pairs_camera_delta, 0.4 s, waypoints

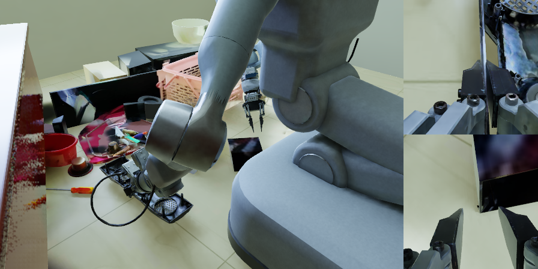R 227 -20 1292, 12 98 -13, -98 13 12, 30. L -254 190 1070, -53 30 79, 69 -39 61, 3. Camera 780, 0 -85 -53

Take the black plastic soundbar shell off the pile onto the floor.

R: rotation rx=+0.1 ry=+0.0 rz=+0.0 grip=-1 | L: position x=-1 y=+10 z=+6 rotation rx=-0.1 ry=+0.0 rz=+0.1 grip=-3
